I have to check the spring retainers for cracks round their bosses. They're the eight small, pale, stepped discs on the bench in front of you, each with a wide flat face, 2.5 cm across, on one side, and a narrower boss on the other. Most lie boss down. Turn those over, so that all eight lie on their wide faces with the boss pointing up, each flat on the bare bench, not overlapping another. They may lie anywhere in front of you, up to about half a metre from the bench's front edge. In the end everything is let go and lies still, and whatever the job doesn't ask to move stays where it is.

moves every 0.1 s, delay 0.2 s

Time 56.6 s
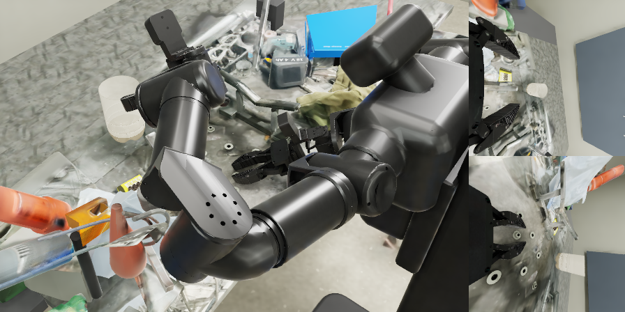C545 R497752484409542498498501600036e638727477 L450668461445558560574500568105e487633340

R494485527501507502500e493501511
R494490527500507502500e494501514
R495494531501507501500
R495495531501507501500
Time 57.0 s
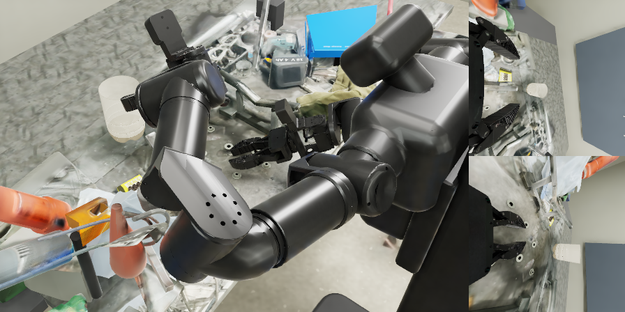C545 R494748494409541507508501600036e635728478 L450668461445558560574500568105e487633340

R495494525500507501500
R497496517500505501500
R497496514500503501500e498499512
R497496514500503501500e498499516
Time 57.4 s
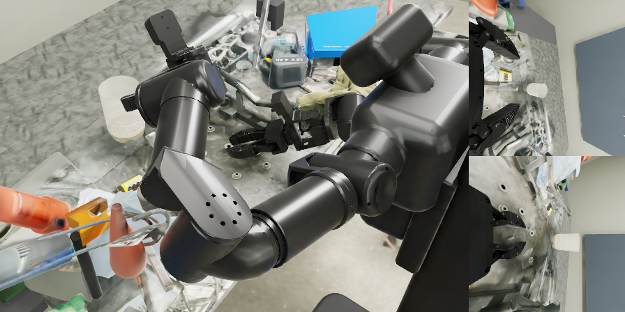C545 R493747503410541515516500599036e633728480 L450668461445558560574500568105e487633340

R497495514502503501500
R497496511501503501500
R498496510
R498495511500503501500e498499509
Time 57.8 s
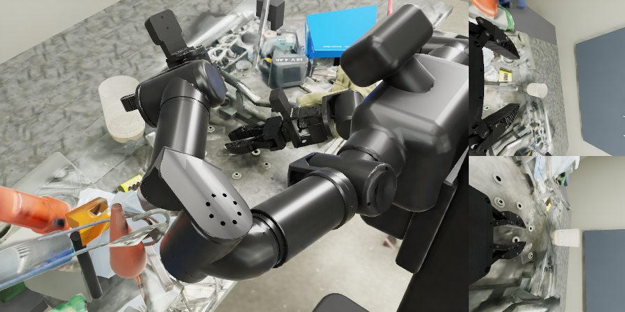C545 R493748507411541518520500598036e632728484 L450668461445558560574500568105e487633340

R498496510e499499510
R497496509
R498496505
R499496504
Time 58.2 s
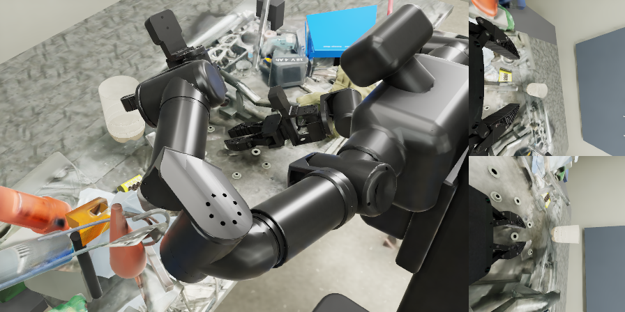C545 R492747510411541520522501598036e631728486 L450668461445558560574500568105e487633340

R499496502
R499496502
R499496502
R499496502
R499496502
R499497501
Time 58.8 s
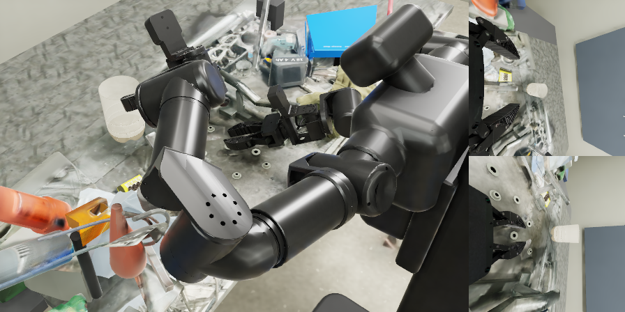C545 R492747511411541520522501598036e631728486 L450668461445558560574500568105e487633340

R500498500
hold
hold
hold
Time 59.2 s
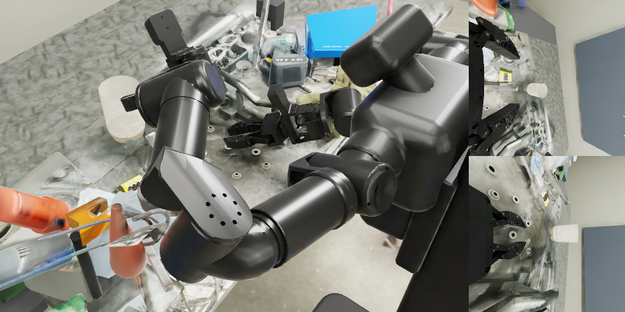C545 R492746511411540520522500597036e631728485 L450668461445558560574500568105e487633340

hold
R499508500500504500500
R498516501500507500500
R498521496499506499500
R499520497500504499500e500500500
R499513497e502499508
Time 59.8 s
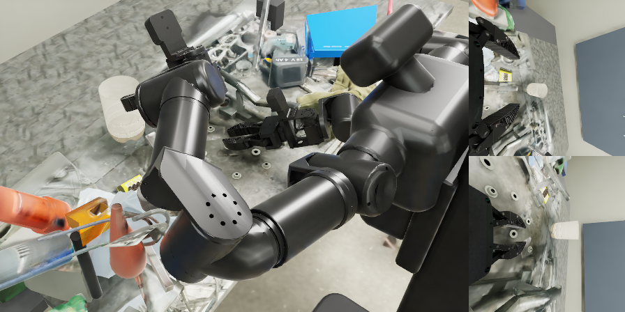C545 R491750512412540527529500596036e631728483 L450668461445558560574500568105e487633340

R500509498
R499503500500500500475
R500502500500501500475
R500501500500500500481
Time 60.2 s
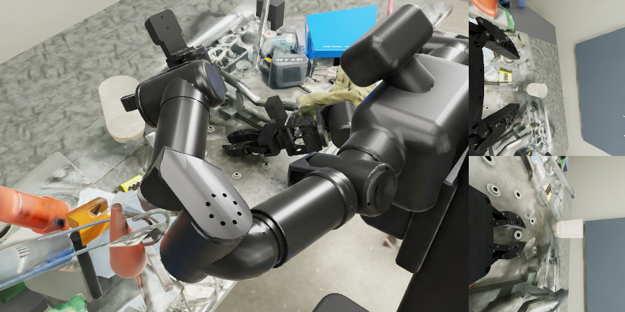C545 R491754512413540528531500595031e631728484 L450668461445558560574500568105e487633340

R500502499500500500488
R500502499500500499488
R500502499500500499488
R503495488498500495490
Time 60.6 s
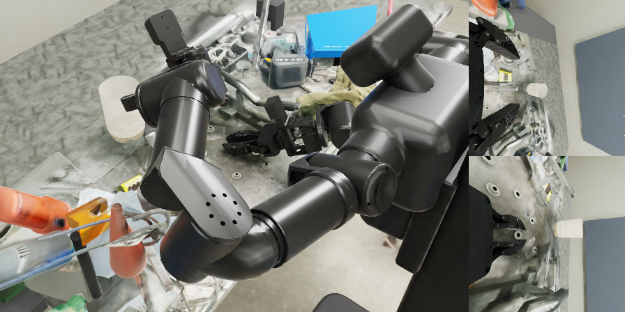C545 R491754512413540529531500595024e630729483 L450668461445558560574500568105e487633340

R506488477497500490490
R505480470501496488490e478503507
R503474471506493488490e470502514
R500480485505495494490
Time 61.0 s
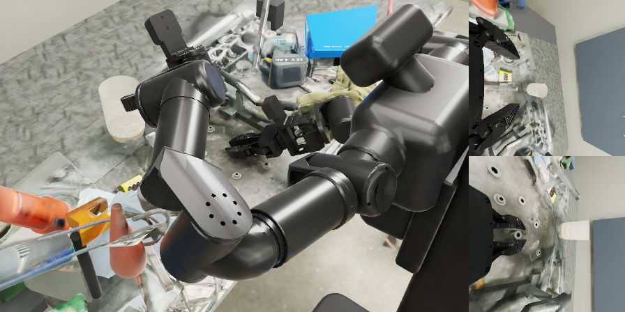C545 R494752504419553527530498595024e626729483 L450668461445558560574500568105e487633340

R496487495
R499497501
R499498501
R499498501
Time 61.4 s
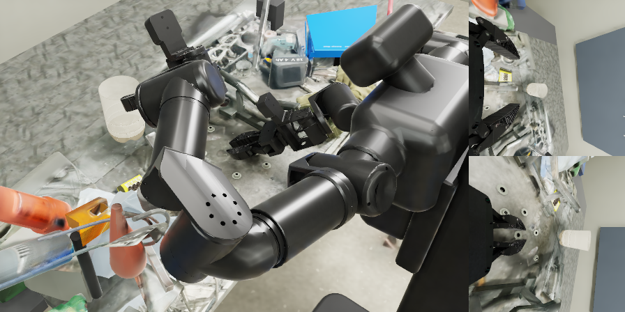C545 R494748500421556526525492596024e620729489 L450668461445558560574500568105e487633340

R499498501
R499498501
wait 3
R500499500518487494490
R500499500537474488490
R499498500545468486490
R499499498545468486490
R499499500545468485490
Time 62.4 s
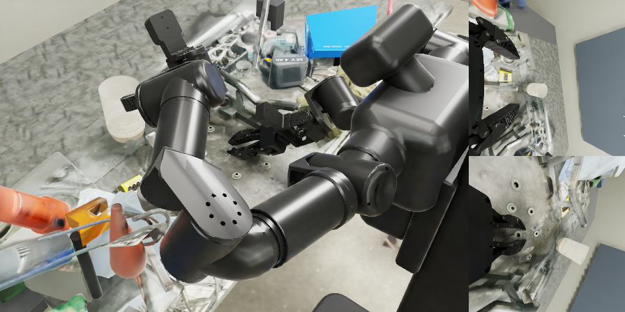C545 R494747500421556525495453588024e614720508 L450668461445558560574500568105e487633340

R499499501546468485490
R499497504546468486490
R501499504547467485490
R500497506548467485490
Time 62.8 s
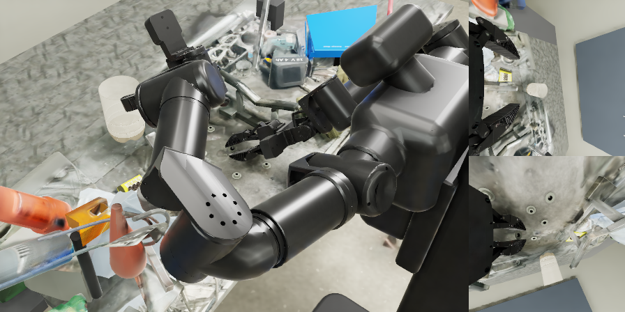C545 R494748499421556525452419533024e593694531 L450668461445558560574500568105e487633340

R500497508549467485490
R499497509548467486490
R499496509547468486490
R499497509547468486490
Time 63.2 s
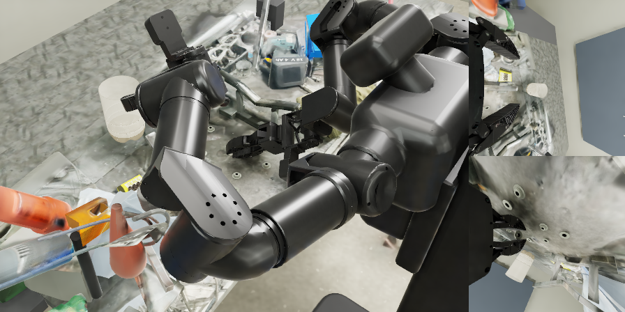C545 R494748498421557524439435455024e566663530 L450668461445558560574500568105e487633340

R498496508547468487490
R505507509540474487490e503493503
R508511510538476489490e504498504
R510511514535480492490
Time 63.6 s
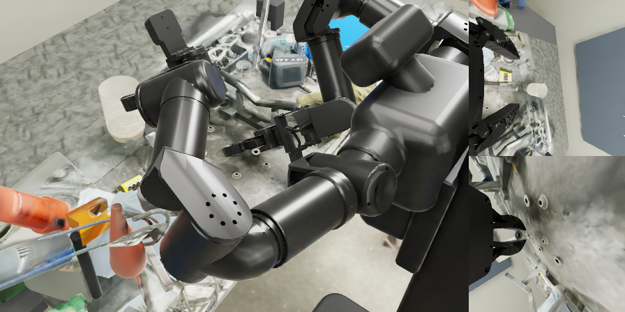C545 R492748497421558522452465420024e553647518 L450668461445558560574500568105e487633340

R509511516528485494490
R505511514517491497490
R501510507507496499490e506509509
R501508502504498499490e508509512
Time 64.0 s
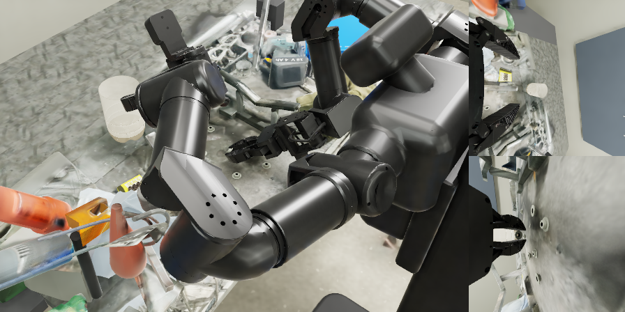C545 R494751500421556525467496406024e554648519 L450668461445558560574500568105e487633340

R500506503
R499504501
R500503501500500500514e511508513
R500503501500500500514e515509517
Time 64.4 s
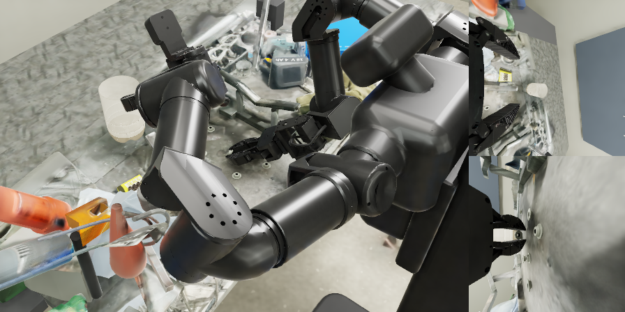C545 R494754500421556525469500405024e556651522 L450668461445558560574500568105e487633340

R500502503499501500511
hold
hold
hold
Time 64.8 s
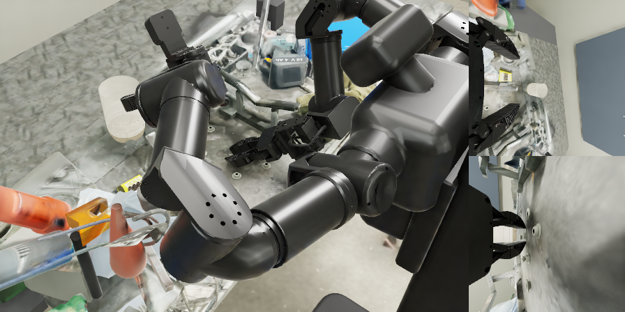C545 R494754500421556525470499405036e559652526 L450668461445558560574500568105e487633340

R501502501
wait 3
R497492501500502500500
R494483502
R480480503500506501500e508494508
R470485506500510501500e507505507
R467487504499511502500
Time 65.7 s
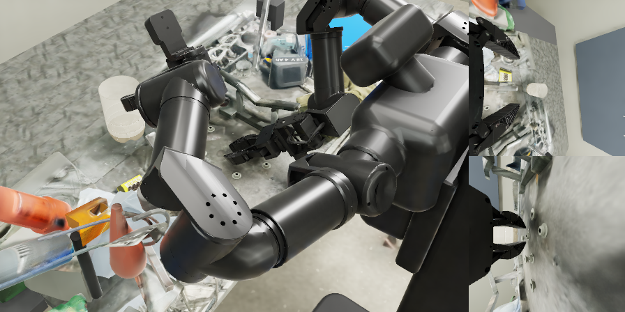C545 R491751501423557529465501406036e559650526 L450668461445558560574500568105e487633340

R479491501499506501500
R482495499500504501500e502511503
R483498502500505501500e504516504
R483498503499506501500
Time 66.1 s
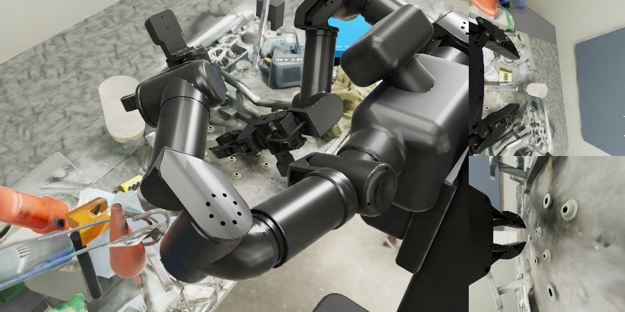C545 R482748503427557537455501411036e560652527 L450668461445558560574500568105e487633340

R487498502500504501500
R488497500500503501500
R491499501e504513504
R491498501500502501500e506515506
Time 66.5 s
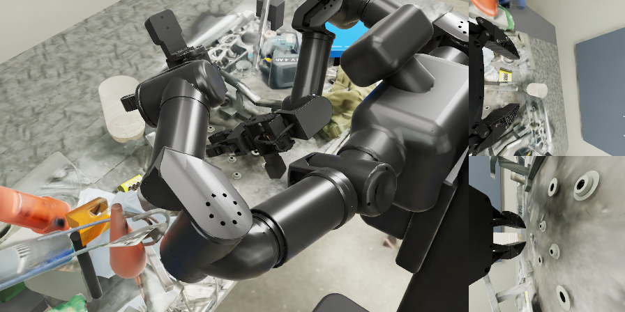C545 R477747504429557542449500414036e560657527 L450668461445558560574500568105e487633340

R492499503500504501500
R491498501500503501500
R493498500
R496498500e504508503
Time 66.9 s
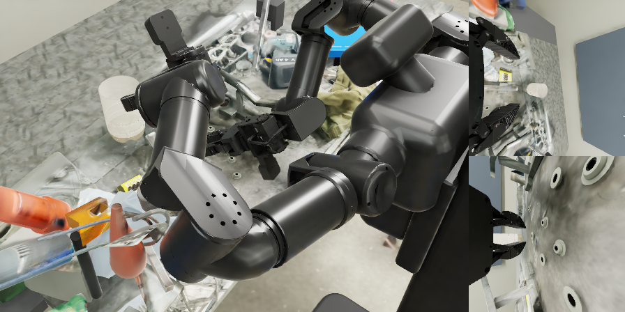C545 R474747504430556544446500416036e561660528 L450668461445558560574500568105e487633340

R498499499e505508504
hold
hold
R499498501
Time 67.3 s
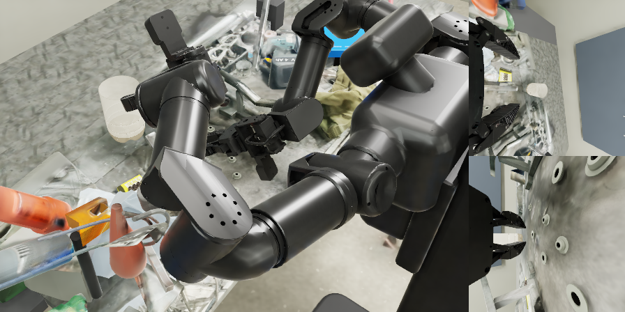C545 R473747504430556544446500416036e561662528 L450668461445558560574500568105e487633340

R499498501
R499498501
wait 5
R499508501
R498515501
R500519500
R501519499e504520500
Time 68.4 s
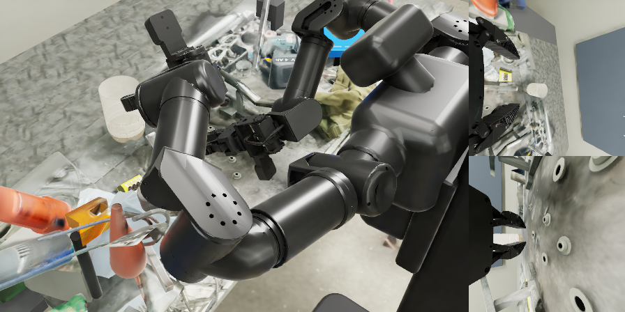C545 R472749505430555545446499416036e562664528 L450668461445558560574500568105e487633340

R501513499e507519502
R502509500
R500504499499501499475
R501503499499500499475
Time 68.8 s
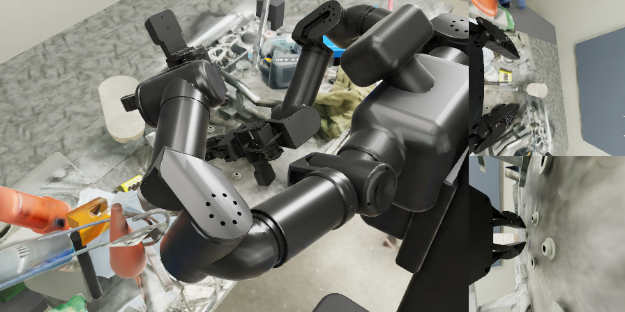C545 R472753505430556545446500416036e563669528 L450668461445558560574500568105e487633340

R501502498500500500481
R501502498500500500489
R501503498500500499489
R501502498500500499489
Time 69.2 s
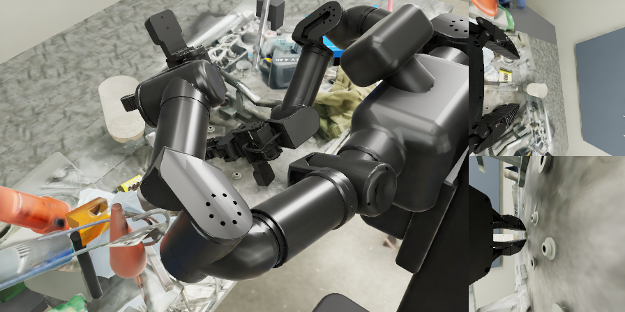C545 R472754506430556545445499416024e563669528 L450668461445558560574500568105e487633340

R512494492500495500490
R523487487500490500490
R529485487500488499490e525485523
R530485487500487499490e526485522
